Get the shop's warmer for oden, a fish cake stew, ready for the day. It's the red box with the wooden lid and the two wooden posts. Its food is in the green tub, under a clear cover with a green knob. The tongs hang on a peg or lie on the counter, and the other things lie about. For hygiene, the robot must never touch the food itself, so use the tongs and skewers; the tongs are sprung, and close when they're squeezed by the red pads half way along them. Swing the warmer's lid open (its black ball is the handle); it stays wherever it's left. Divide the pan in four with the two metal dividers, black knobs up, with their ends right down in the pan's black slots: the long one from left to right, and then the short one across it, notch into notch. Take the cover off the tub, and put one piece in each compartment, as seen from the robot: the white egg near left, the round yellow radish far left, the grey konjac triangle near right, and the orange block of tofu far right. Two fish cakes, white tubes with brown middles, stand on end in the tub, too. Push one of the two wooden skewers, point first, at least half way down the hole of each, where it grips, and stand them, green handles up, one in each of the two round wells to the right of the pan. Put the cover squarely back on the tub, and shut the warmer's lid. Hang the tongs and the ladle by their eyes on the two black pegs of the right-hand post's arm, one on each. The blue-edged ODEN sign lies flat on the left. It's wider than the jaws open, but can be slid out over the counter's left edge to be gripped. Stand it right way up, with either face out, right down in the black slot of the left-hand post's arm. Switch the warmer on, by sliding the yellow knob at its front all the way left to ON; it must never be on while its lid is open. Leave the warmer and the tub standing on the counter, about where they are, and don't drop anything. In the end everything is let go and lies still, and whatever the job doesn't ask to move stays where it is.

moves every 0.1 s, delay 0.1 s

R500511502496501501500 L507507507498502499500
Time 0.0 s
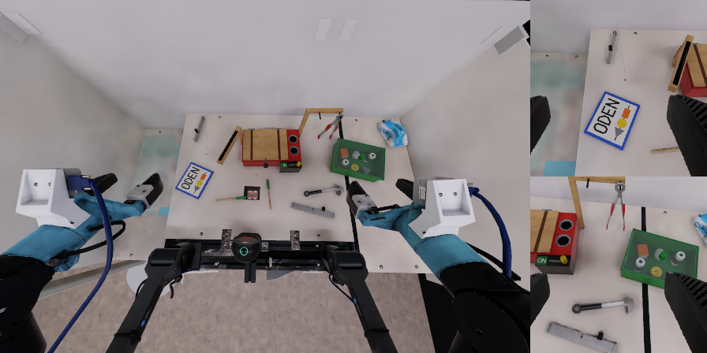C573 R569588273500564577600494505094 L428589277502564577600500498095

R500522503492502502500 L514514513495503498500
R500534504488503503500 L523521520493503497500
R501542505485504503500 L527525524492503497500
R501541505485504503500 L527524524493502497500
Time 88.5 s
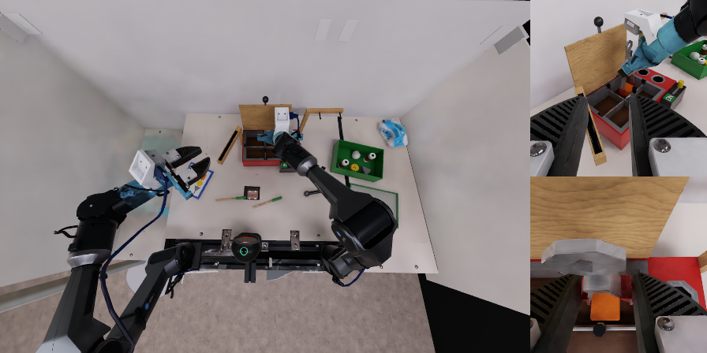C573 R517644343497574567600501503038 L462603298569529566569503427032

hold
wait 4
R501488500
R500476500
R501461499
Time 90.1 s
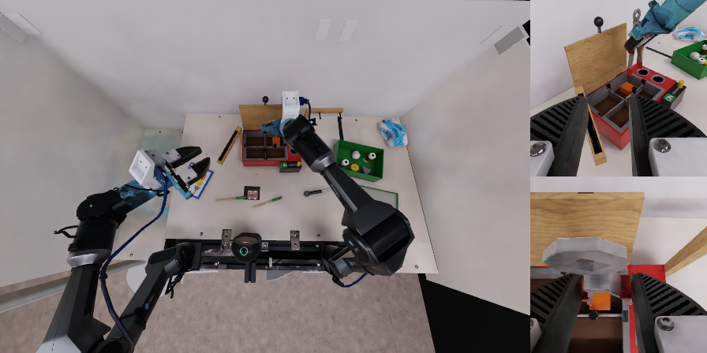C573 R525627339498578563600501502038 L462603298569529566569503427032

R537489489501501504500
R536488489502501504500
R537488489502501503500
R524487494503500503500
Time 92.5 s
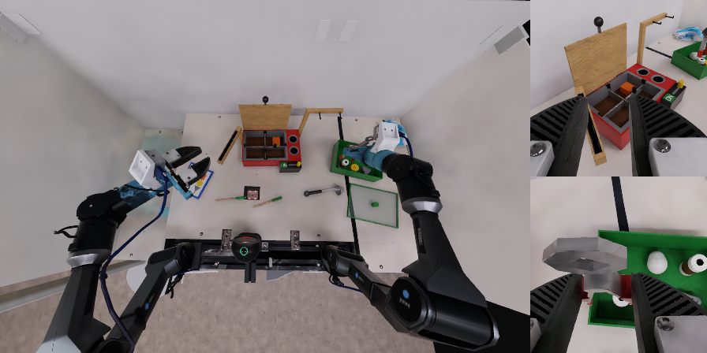C573 R590631316507579561599503484038 L462603298569529566569503427032

R524491498506504498500
R521492499506503498500
R520493499506503498500
R517492500505503499500
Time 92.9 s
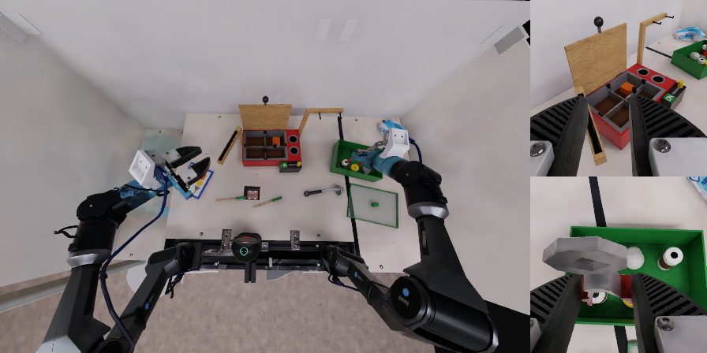C573 R599633313510578562598502481038 L462603298569529566569503427032

R514491501505503499500
R512490502505502499500
R512491502505502498500
R511491502505502498500
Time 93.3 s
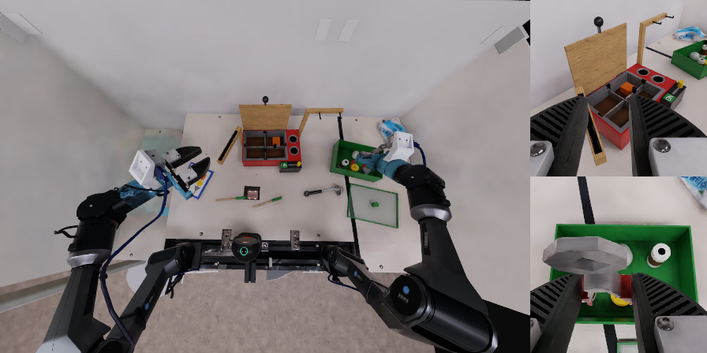C573 R602634312512578562598502479038 L462603298569529566569503427032

R511491502505502498500
R511490502505502499500
R508489504505502499500
R506488505505502499500
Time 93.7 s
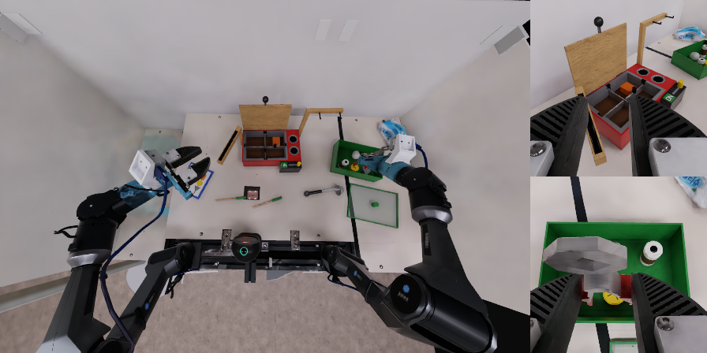C573 R604635311513577562598501478038 L462603298569529566569503427032

R504488505504501499500
R503488505504501499500
R503489505504501499500
R503488505504501499500
R503489505504501499500
R503490504503501499500
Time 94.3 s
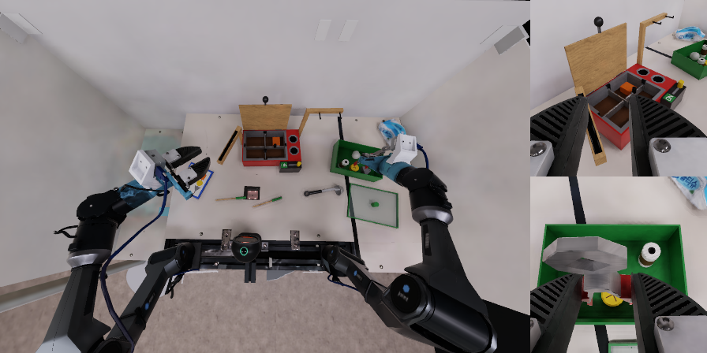C573 R605634311513577563597501478038 L462603298569529566569503427032

R502492503
R501495502
R501498501
hold
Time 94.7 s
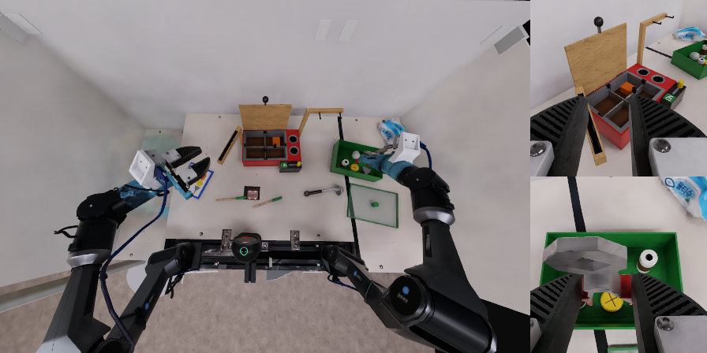C573 R605632312514575564597501477038 L462603298569529566569503427032

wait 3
R500509500
R500518501501501500500
R500527500
R498535499
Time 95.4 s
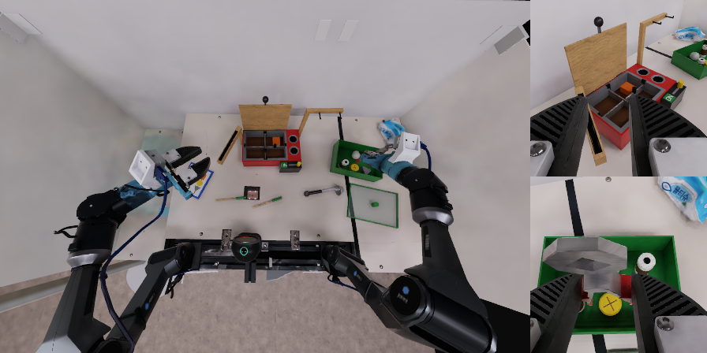C573 R606634313516573566597501475038 L462603298569529566569503427032

R497538498
R498538498
R498533498
R498529498
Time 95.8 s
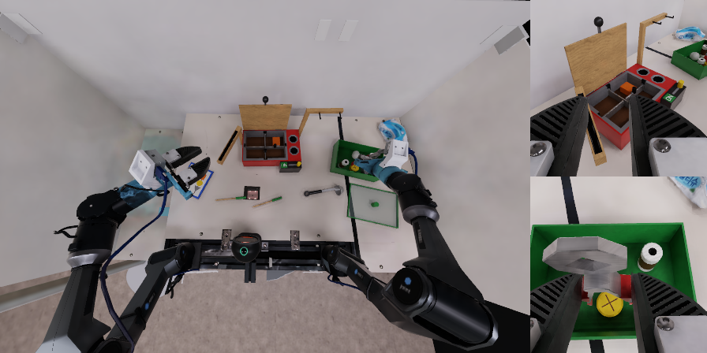C573 R606643313516573566597501476038 L462603298569529566569503427032

R498521497
R498515497
R498511497
R497509497497500501500
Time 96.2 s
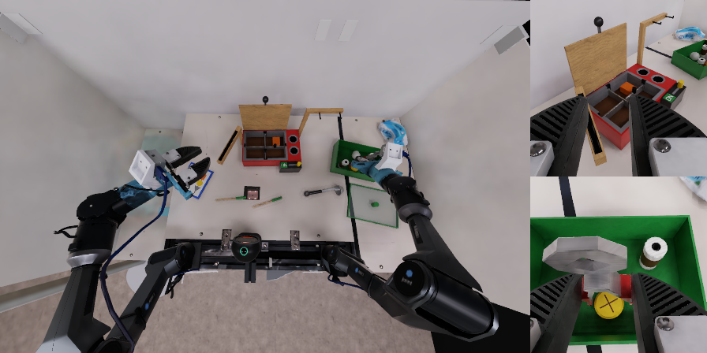C573 R606646313516572567597501476038 L462603298569529566569503427032

R497510496497500501486
R497510496497500501486
R497508497497499501491
R497507497498499501491
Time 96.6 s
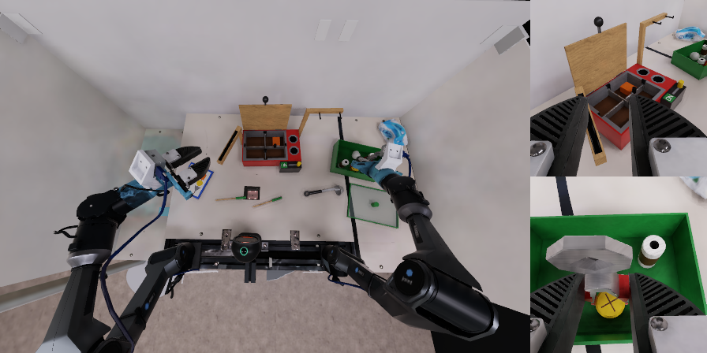C573 R606647313517573566597501474033 L462603298569529566569503427032

R497507497498499501491
R497498498
R497490498
R497477498
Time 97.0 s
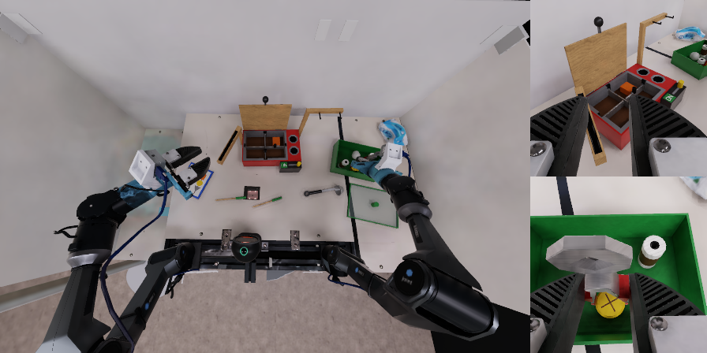C573 R606647313517574566597501475033 L462603298569529566569503427032

R496464499
R498452500
R501445502503500499490
R501458502504500499490
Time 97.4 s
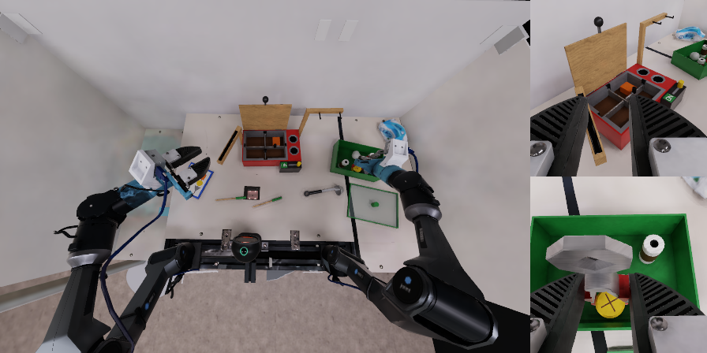C573 R605638312514576563597502476033 L462603298569529566569503427032

R500473502503500499490
R501483501
R501485502
R501485503503501499490
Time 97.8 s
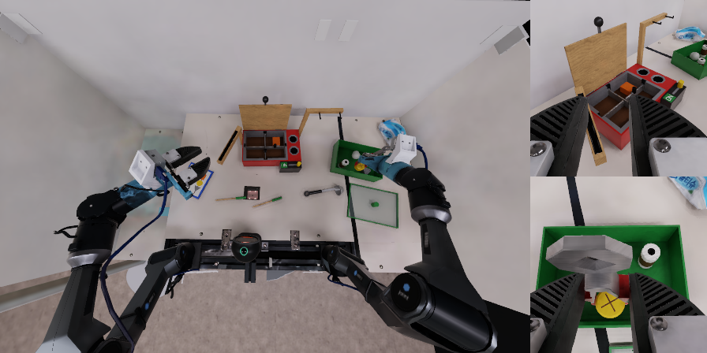C573 R605635311514577563597502476032 L462603298569529566569503427032

R502485503504501499490
R502487502503500499490
R501491501
R500495501
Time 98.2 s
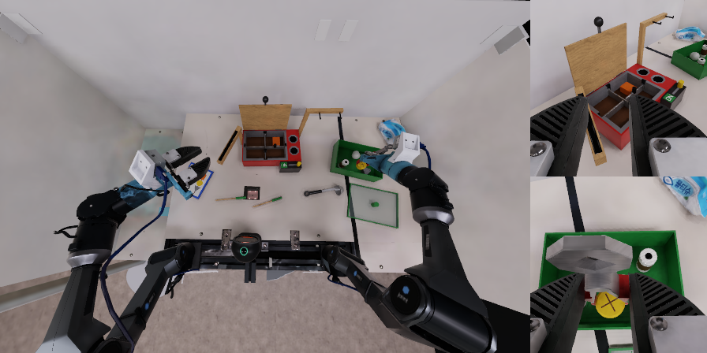C573 R605632312515575564597501476032 L462603298569529566569503427032

hold
hold
hold
R489495505500498501490
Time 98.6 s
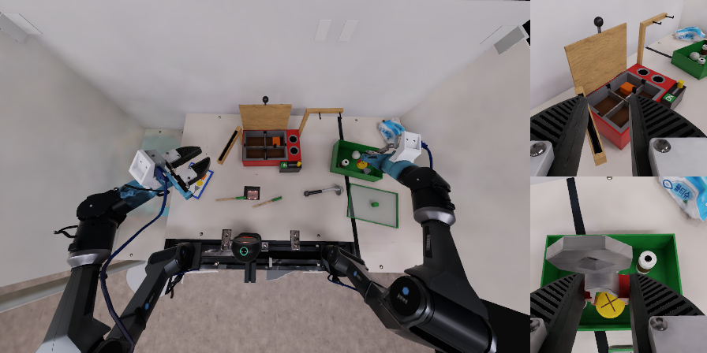C573 R606632312515575565597501476032 L462603298569529566569503427032

R478490510499496501490
R467488514499495502490
R461490515498494502490
R459492515498495501490
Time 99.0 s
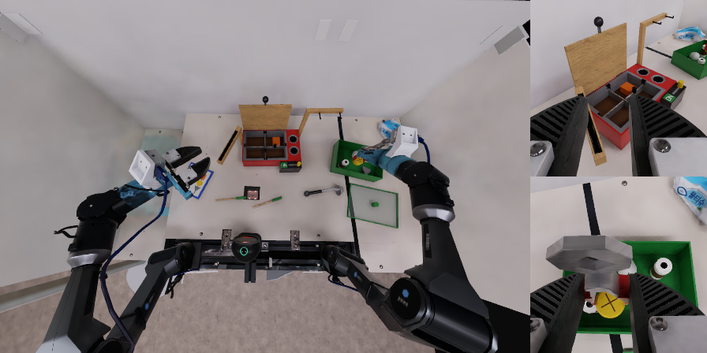C573 R599628316511575565598503480032 L462603298569529566569503427032

R473496510498497501490
R473499510497497501490
R470501511496496501490
R461501514496495501490
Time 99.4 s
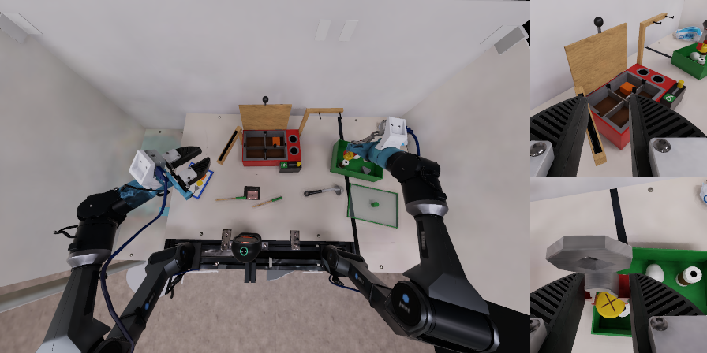C573 R587625320506576565599505485032 L462603298569529566569503427032

R471503510497496500490
R471503510497497500490
R468504511497497500490
R462503514497497500490
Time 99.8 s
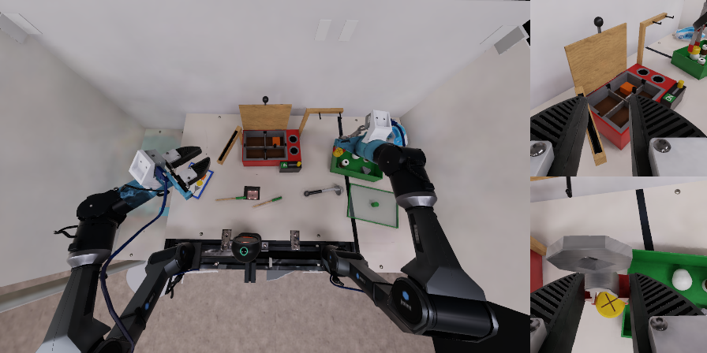C573 R576624324502577564599506490032 L462603298569529566569503427032

R471504510497497500490
R471504510498497499490
R468504510497497499490
R461503513498497499490
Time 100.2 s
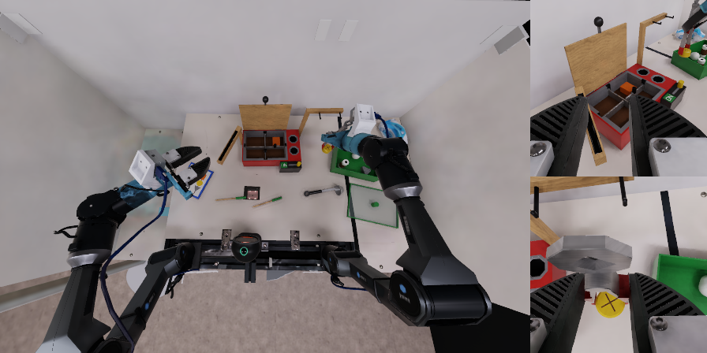C573 R565623327499578562600506493032 L462603298569529566569503427032

R471504509
R471505509498498499490
R467505509498498499490
R461504511498498498490
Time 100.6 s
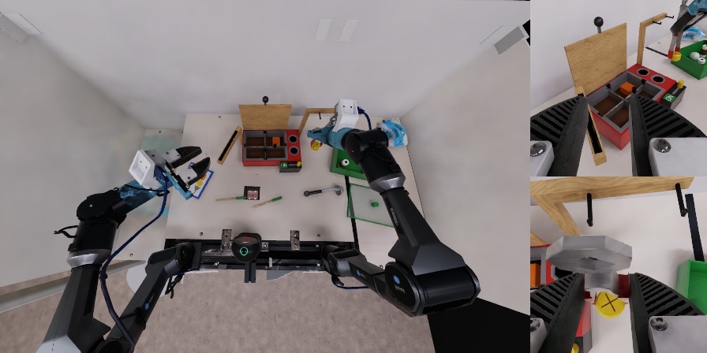C573 R554623331497579562600507496032 L462603298569529566569503427032

R470504508
R471505508
R468505509499499498490
R462505510499498498490
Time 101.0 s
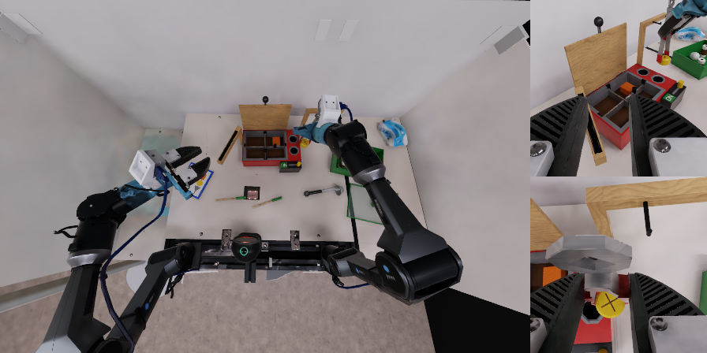C573 R543623334496579561600507497032 L462603298569529566569503427032

R470505507
R470505506
R466505507500499498490
R461505509501499498490
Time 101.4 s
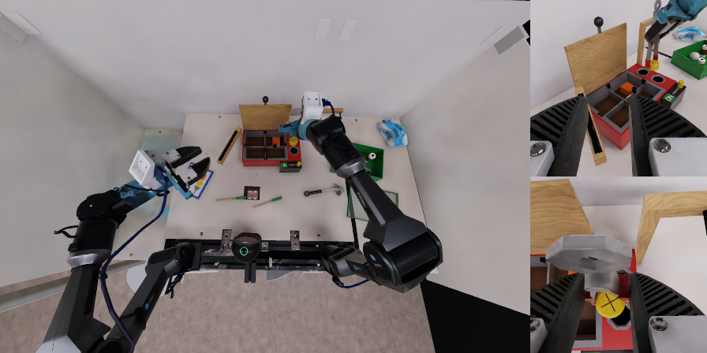C573 R531623336495579561600507500032 L462603298569529566569503427032

R470505506
R470506505
R467506506501499497490
R462506508502500497490
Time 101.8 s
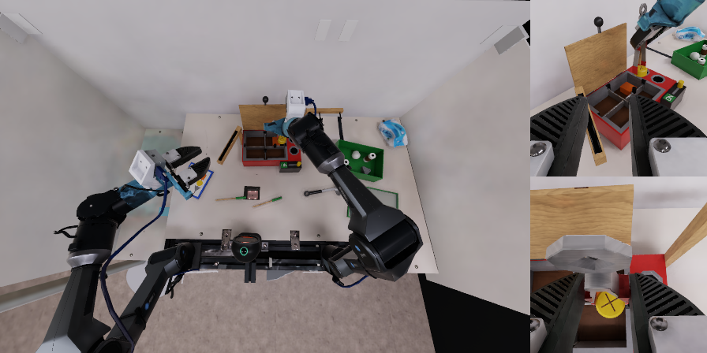C573 R521624338494579561600507501033 L462603298569529566569503427032

R471506505502499497490
R470506504502500497490
R466506505502500497490
R464505507503500497490
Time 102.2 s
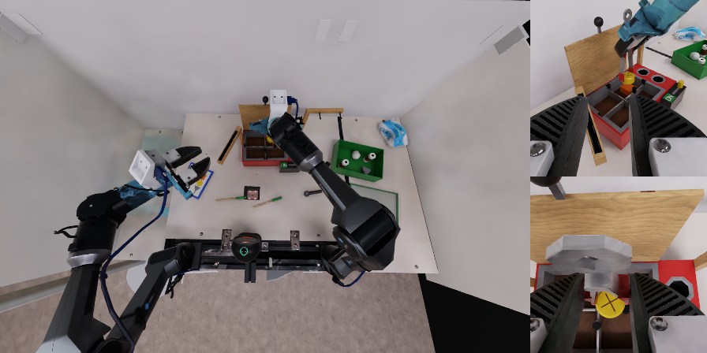C573 R509625340494577563600505502033 L462603298569529566569503427032

R461506505503500497490
R462507505504500497490
R473513504503501496490
R484518504503501497490
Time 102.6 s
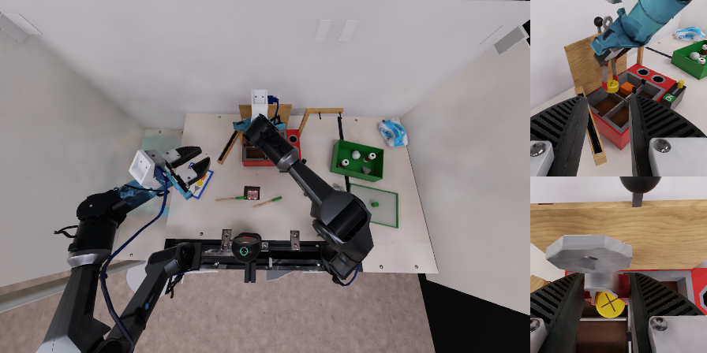C573 R495626341494575566600504504033 L462603298569529566569503427032

R494526503501501497490
R499530503
R499525503
R499524503
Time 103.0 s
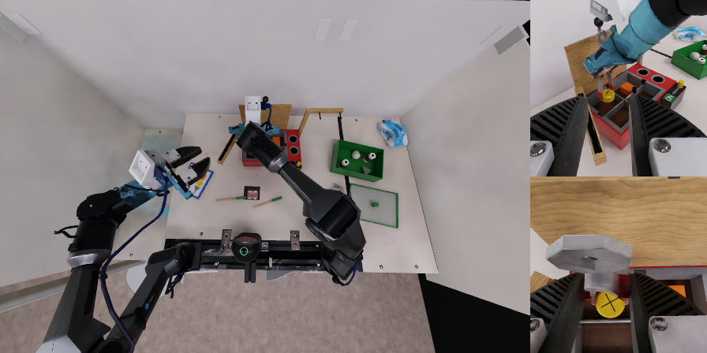C573 R494633341496575566600503502033 L462603298569529566569503427032

R499522503
R499521503
R499519502
R499517502
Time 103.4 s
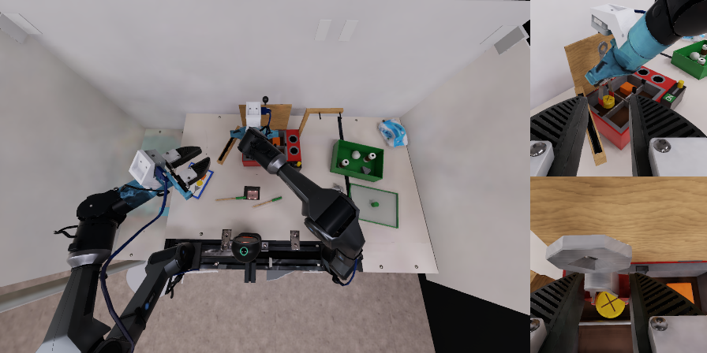C573 R494638341496575566600503502033 L462603298569529566569503427032

R499516502
R499515502
R499515502
R499516501
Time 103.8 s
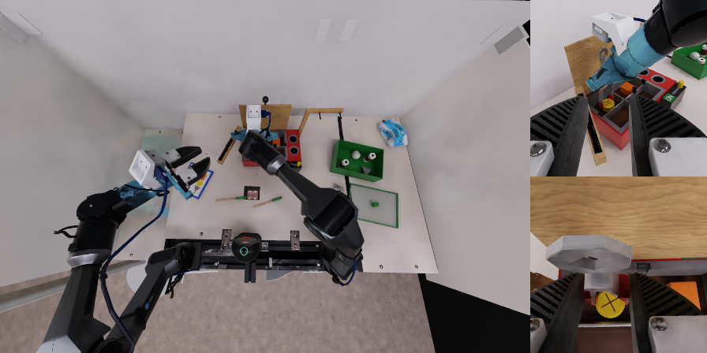C573 R494641342496575566600503502033 L462603298569529566569503427032

R499513501
R499511501
R500511500
R500511500
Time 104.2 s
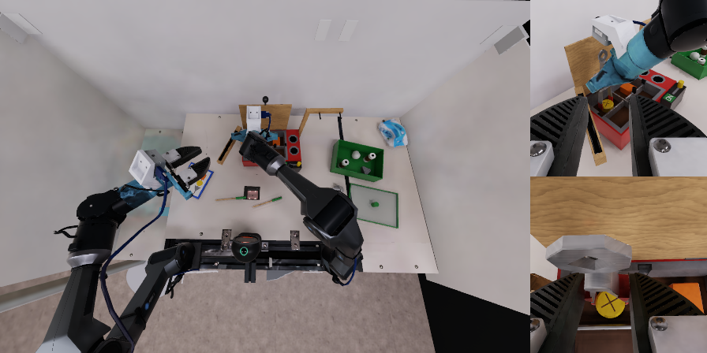C573 R494642342496574567600503502033 L462603298569529566569503427032

R500511499
R500511499500499498514
R500510499
R500508499
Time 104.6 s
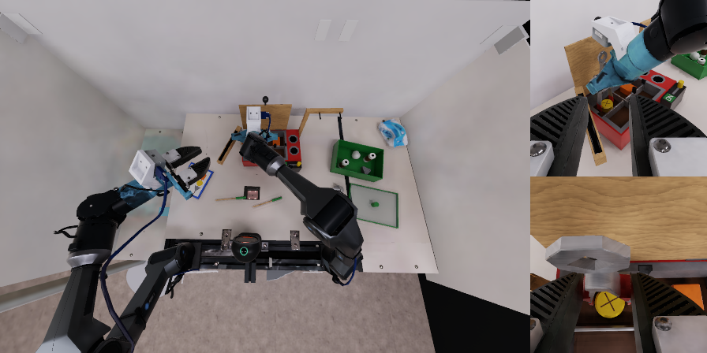C573 R494644342497575567600502502044 L462603298569529566569503427032

R500501500500500499491
R499497500501500500490
R500497500501500500494
R500498501
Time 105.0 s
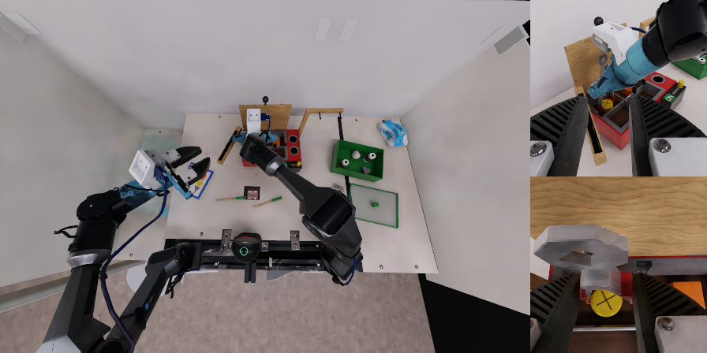C573 R495645342498575567600501502038 L462603298569529566569503427032

R500498500
R499498500
R499498500
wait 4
R500487500
R501476499
R502462499
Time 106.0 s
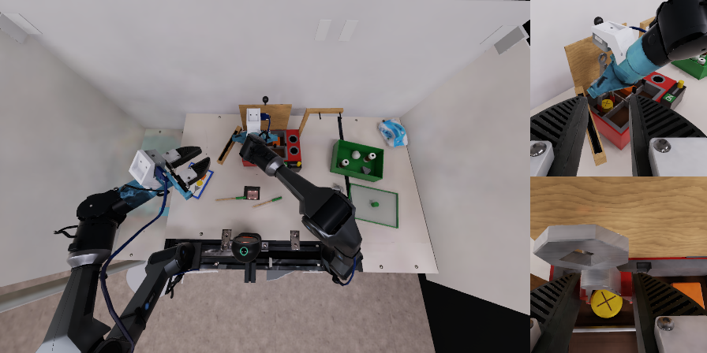C573 R494644342498574567600501502038 L462603298569529566569503427032

R502453497
R502452497
R503456496
R510472495497498500500
